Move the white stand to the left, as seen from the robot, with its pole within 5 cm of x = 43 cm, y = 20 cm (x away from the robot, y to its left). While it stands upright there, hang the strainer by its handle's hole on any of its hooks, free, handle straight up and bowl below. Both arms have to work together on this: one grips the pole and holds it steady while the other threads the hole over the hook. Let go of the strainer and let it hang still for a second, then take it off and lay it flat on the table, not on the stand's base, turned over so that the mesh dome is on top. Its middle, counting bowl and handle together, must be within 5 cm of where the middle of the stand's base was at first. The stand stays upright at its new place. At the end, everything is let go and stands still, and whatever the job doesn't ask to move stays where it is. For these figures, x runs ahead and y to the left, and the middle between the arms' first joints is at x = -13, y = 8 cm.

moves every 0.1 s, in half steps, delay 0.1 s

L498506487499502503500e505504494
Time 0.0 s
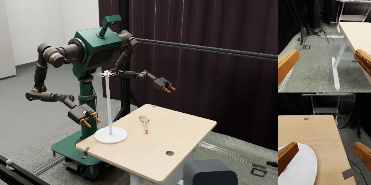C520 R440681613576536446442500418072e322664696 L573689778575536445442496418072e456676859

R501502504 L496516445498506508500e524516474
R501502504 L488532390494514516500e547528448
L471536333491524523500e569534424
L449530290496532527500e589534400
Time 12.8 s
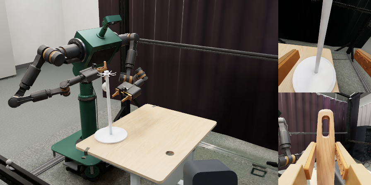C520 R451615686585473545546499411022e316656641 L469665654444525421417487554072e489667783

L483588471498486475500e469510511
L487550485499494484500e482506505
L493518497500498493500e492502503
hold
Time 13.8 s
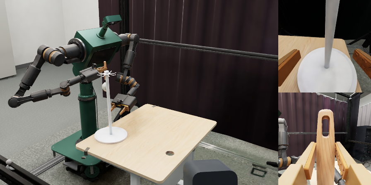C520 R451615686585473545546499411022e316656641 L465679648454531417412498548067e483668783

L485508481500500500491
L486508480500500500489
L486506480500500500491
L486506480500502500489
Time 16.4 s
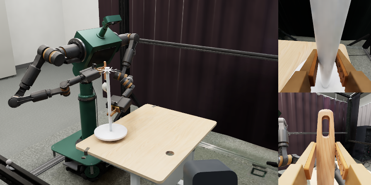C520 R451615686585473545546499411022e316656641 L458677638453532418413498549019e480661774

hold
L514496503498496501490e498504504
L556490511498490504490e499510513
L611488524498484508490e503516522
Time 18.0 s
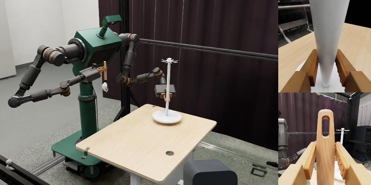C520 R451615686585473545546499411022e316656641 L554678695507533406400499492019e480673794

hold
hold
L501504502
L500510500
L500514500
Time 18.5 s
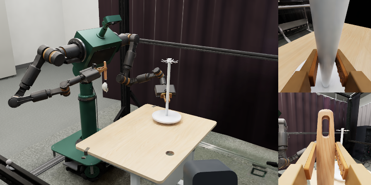C520 R451615686585473545546499411022e316656641 L554679695507532406400499492019e480673795

L500512500
L500508500
L500508500
L501510502
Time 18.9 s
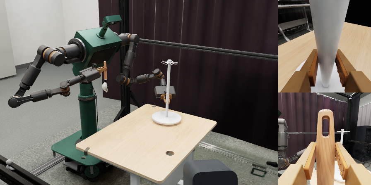C520 R451615686585473545546499411022e316656641 L554681695507532406400499492019e480674795

L501508502
L500506500
L498508501
L498506501
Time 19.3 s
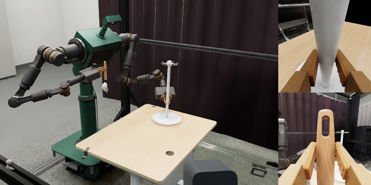C520 R451615686585473545546499411022e316656641 L554683696507532406400499492019e480674796

L500504500
L500506500
L500508500
L501508502
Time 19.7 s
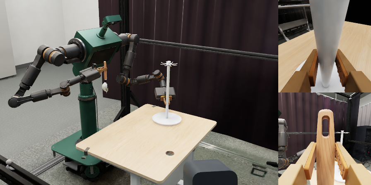C520 R451615686585473545546499411022e316656641 L554683695507532405400500493019e480674796

L500508500
L500510500
L499508503500502500490
L498504501
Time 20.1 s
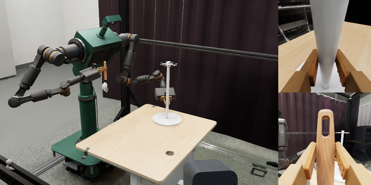C520 R451615686585473545546499411022e316656641 L554683695507530405400501493019e480674796

hold
hold
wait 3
R513506494500504500490e509510503
R547524480500512500490e536536514
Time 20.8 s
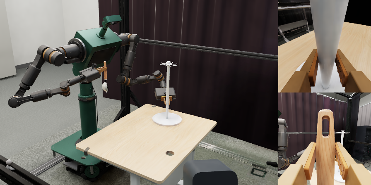C520 R452615685586474544545499411022e319659642 L554683695506530405400501494019e480674797

R591542467502518499490e576566526
R631548461502522499490e619584535
R663544469503524501490e656586541
R686528482504524499490e684574546
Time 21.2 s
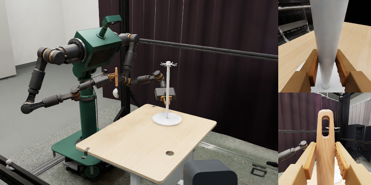C520 R479626677592474528530501405022e342671648 L554683695506530405400501494019e480674797

R695502505503518498490e701552547
R691476532501512497490e705526552
R675456555499508498490e696500550
R644446562497506499490e665480540
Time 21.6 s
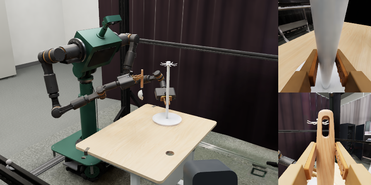C520 R520624682595474517518502402022e380679657 L554683695506530405400501494019e480674797

R604450557e623474532
R559464540496500498490e571480519
R520484515e526492506
R504496502
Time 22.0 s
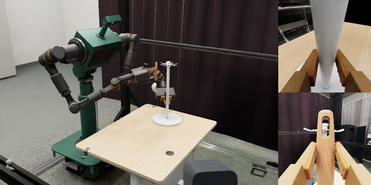C520 R534617690595474517517500402022e400675662 L554683695506530405400501494019e480674797

hold
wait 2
R508502502
R518504505499500498490
R511504505
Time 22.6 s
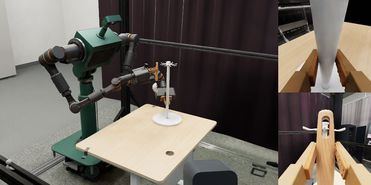C520 R536618691595474517517499402022e401675663 L554683695506530405400501494019e480674797

R508502502
R514502503
R514502503497500499490
R514500503
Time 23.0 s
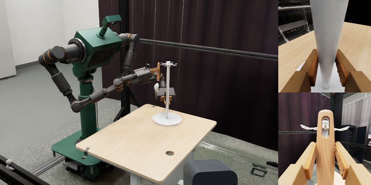C520 R538618691595474517517499402022e403675666 L554683695506530405400501494019e480674797

R513500501
R511500502
R511500502
R506500501
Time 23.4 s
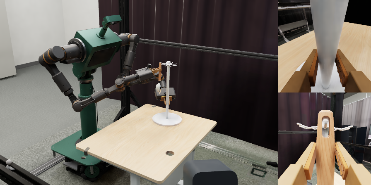C520 R541619692595474517517498402022e405674667 L554683695506530405400501494019e480674797

R506500501
R508500502
R508502502
R506502501
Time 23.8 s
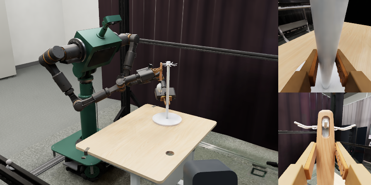C520 R542619692595474517517498402022e406674668 L554683695506530405400501494019e480674797

R506500501
R506500501
R506502501
R503504501
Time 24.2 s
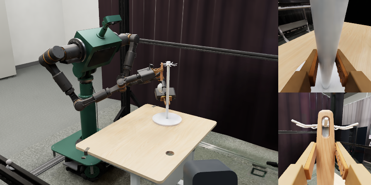C520 R544619692595474517517498402022e406673669 L554683695506530405400501494019e480674797

R503504501
R504504499
R503506501
R503506501
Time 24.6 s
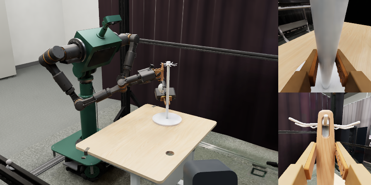C520 R544620692595473517517498402022e407673670 L554683695506530405400501494019e480674797

R504506502
R503504501
hold
hold
